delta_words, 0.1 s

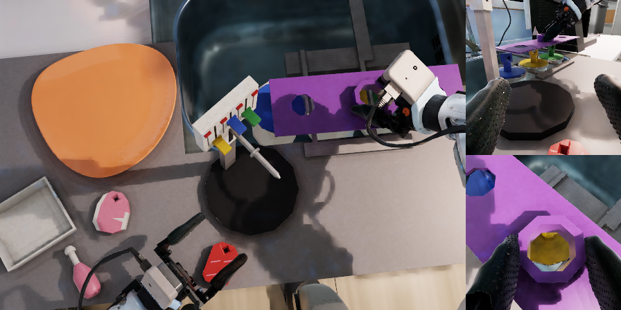R 211 701 278, -55 70 46, 65 0 76, 48. L -22 706 66, 74 -11 67, 67 0 -74, 72. Camera 803, 0 97 26, 100 0 0

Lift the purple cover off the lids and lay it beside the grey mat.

R right 22 up 5 near 29 tipleft 1 close 13 L right 0
